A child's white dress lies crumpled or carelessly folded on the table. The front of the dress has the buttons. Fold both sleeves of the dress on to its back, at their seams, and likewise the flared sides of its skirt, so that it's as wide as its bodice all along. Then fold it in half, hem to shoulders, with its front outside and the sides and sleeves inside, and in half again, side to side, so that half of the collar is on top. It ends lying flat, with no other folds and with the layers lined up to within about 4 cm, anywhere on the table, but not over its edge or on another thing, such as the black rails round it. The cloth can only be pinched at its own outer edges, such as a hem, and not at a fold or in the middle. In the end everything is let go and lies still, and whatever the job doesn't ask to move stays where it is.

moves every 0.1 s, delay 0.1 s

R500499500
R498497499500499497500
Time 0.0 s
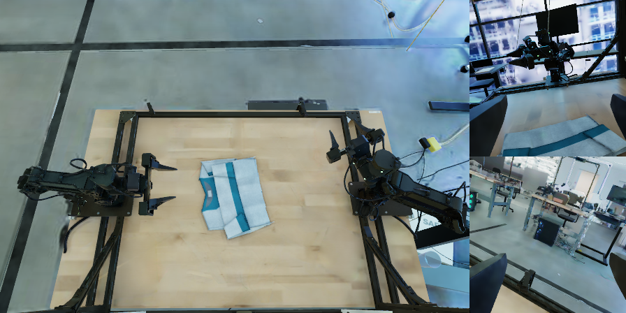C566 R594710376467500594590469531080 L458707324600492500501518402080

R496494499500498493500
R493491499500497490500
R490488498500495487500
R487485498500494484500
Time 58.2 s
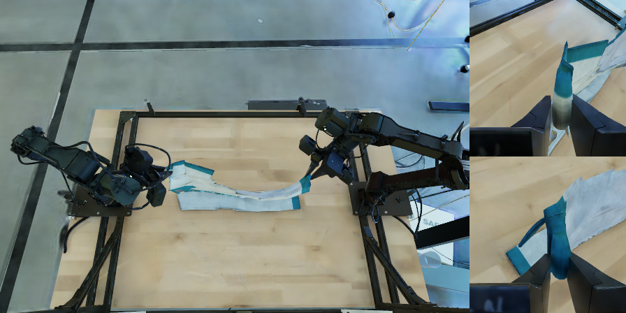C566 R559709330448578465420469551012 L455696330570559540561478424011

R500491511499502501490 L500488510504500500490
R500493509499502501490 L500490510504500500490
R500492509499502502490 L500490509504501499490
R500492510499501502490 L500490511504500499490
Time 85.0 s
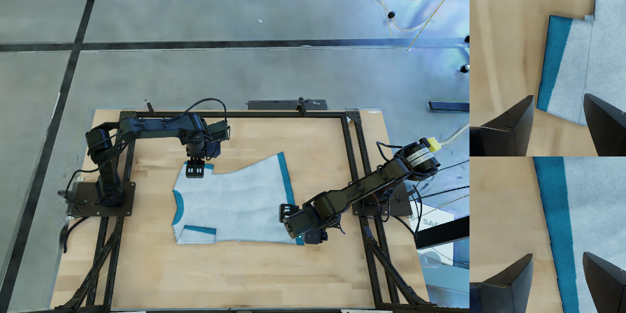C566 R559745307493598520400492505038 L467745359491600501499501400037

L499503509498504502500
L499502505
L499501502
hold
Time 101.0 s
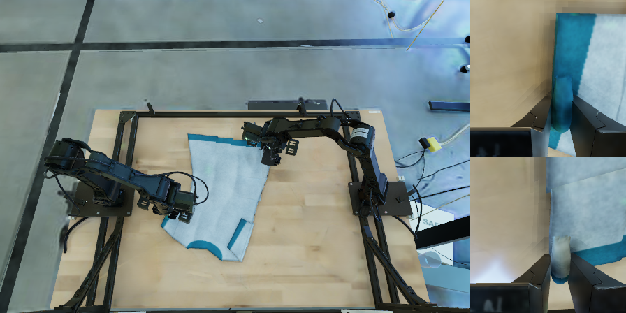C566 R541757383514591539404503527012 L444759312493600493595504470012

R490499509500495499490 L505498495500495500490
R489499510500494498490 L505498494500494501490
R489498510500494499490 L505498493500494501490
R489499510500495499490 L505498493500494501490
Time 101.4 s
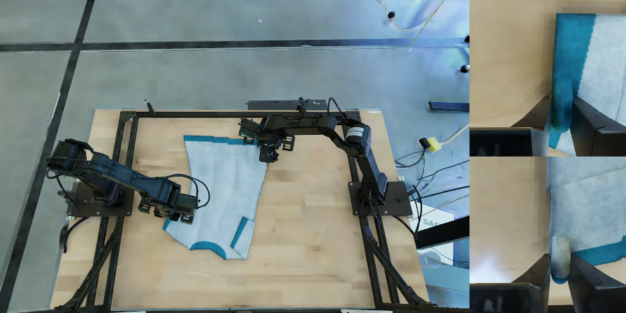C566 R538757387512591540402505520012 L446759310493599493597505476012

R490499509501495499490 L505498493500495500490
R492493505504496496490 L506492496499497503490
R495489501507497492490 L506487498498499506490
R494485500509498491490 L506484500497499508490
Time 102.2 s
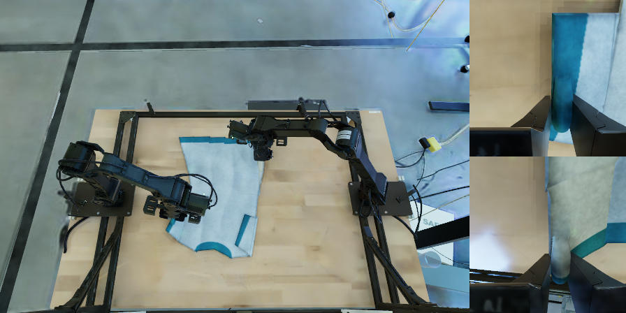C566 R532752389519583552402515512012 L450753308481598489597517483012

R493489499505496492490 L507488499499498507490
R491491499504496495490 L509490499499499506490
R489492499503495496490 L512491499499498505490
R489493498502494496490 L514490499500498505490
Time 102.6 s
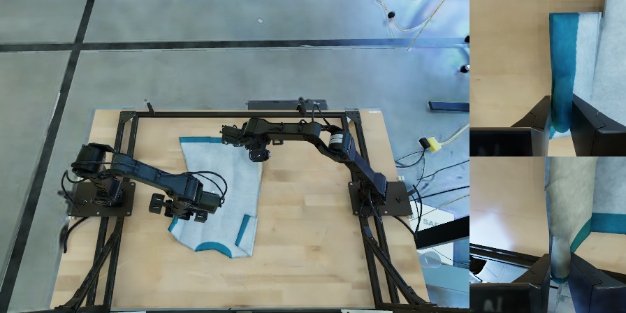C566 R529748389523577559403524507012 L453749308471595487595527485012

R488492499503494496490 L513491498500498505490
R488492498503495497490 L513490499500498506490
R492495499502497498490 L509494499500499504490
R491498499500496499490 L510496499500498502490
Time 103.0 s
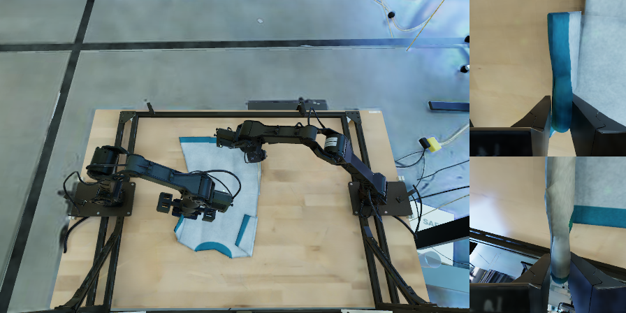C566 R524745388522574563404528500012 L458746307464592486593534487012

R488500499500494499490 L512498499
R485499498500493500490 L516498499500497500490
R485500498499494500490 L516498499500497501490
R485500499499494500490 L516499499
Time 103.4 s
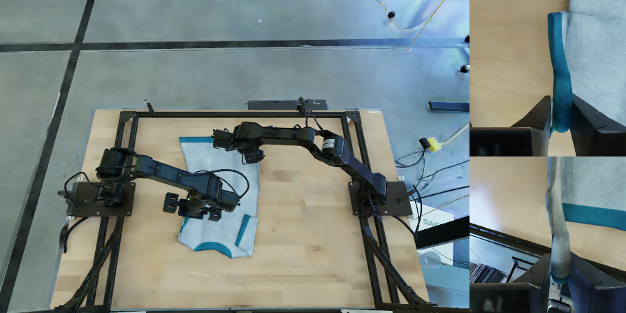C566 R519744388518574565405529493012 L463746307463592485593536490012

R489500498500495500490 L511499499500498501490
R490503498499496500490 L510501499501498501490
R488506498498496500490 L512504498501499502490
R487509499498496499490 L513506498501499503490
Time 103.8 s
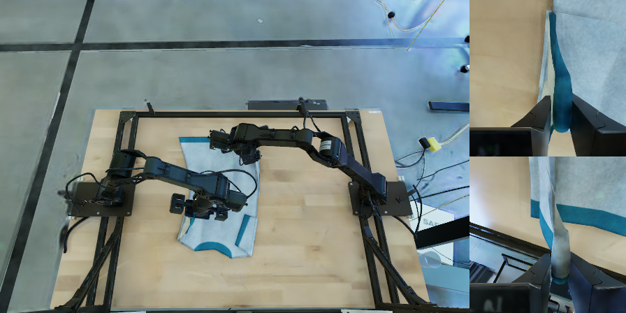C566 R514745387513575565405529486012 L468746307461591484592538492012

R488508499498496499490 L513506499501499503490
R488507499498496500490 L513506499501498503490
R492505499499497500490 L509503499
R496502499500499500528 L504501500500500500527
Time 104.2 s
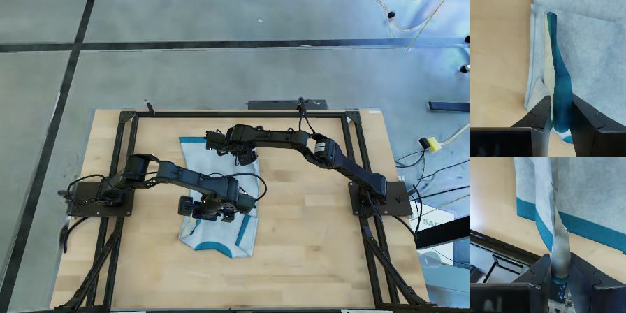C566 R510748386511577563406529481012 L472749306457589485590543494012

R499500499500500500528 L501499500500500500527
R500500500500500500522 L501499500500500500521
R500500501500500500505 L501498500500500499505
L501498501
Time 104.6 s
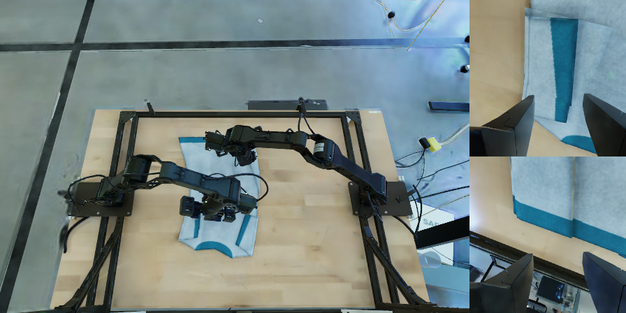C566 R509749386510577563407529480038 L473750306456589485590543495037

hold
hold
R500496496 L502495500499500498500
R499491493500500501500 L505489501499500496500
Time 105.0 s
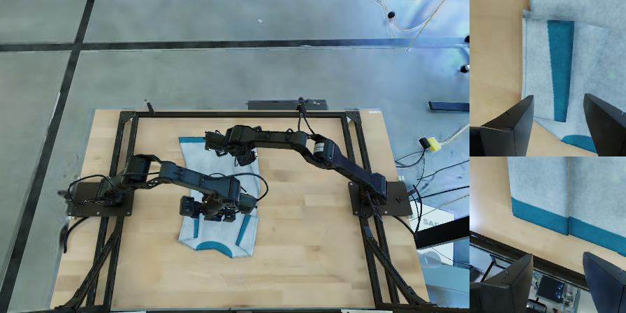C566 R509748386510577563406529480038 L473749306457589485590543495037

R499488491501500502500 L506485502499500495500
R498487492 L506485502499500495500
R499487492501500502500 L505486502499500495500
R499487491501500503500 L506486502499500494500
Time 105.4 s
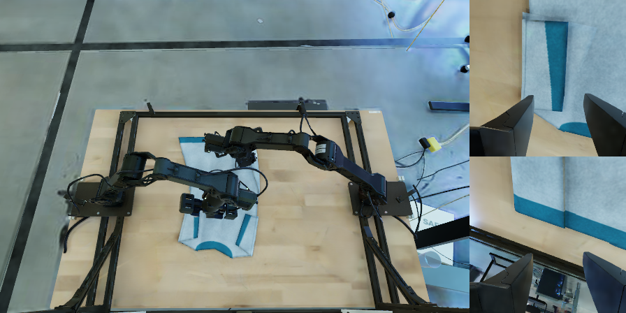C566 R509744383509576564406527480038 L475744307463591483593537494037

R500488492 L506486502498500494500
R498489492501500502500 L505487502498500495500
R499493497 L503493501
L501498500
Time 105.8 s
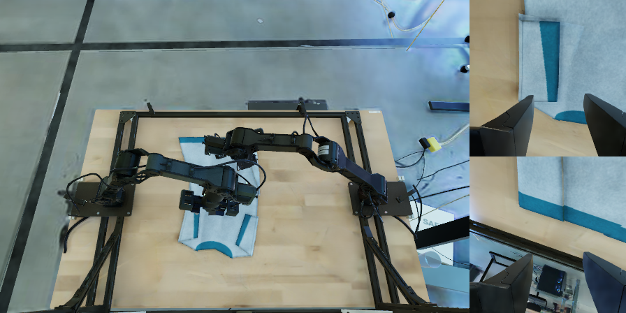C566 R508739380507576565405526480038 L477739308469593482595530494037

hold
hold
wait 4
R501500501499500501500
R506499503497501502500
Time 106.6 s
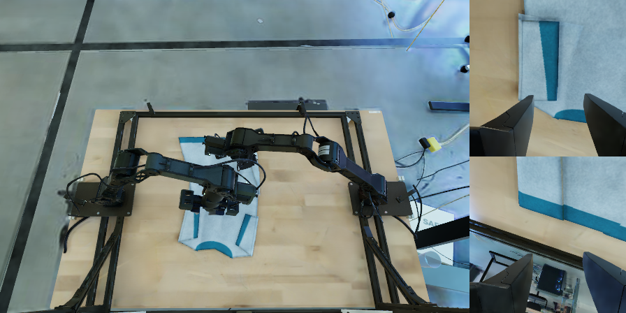C566 R508739380507576565405525480038 L477739308470593482595530494037

R513498506494503504500
R521497508490505506500
R526497509488506508500
R531496508487506509500
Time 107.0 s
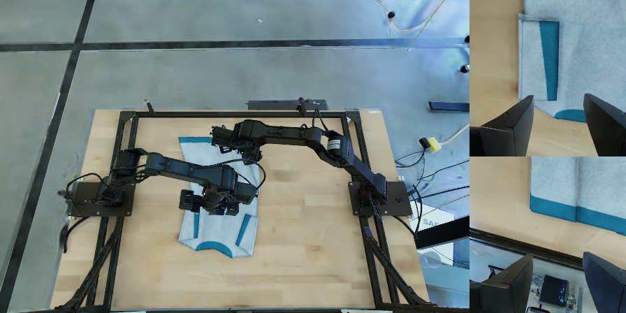C566 R514738382505582557403517483038 L477739308470593482595530494037

R535496505486506511500
R539497503485507512500
R540498499485507513500
R539500495486506513500
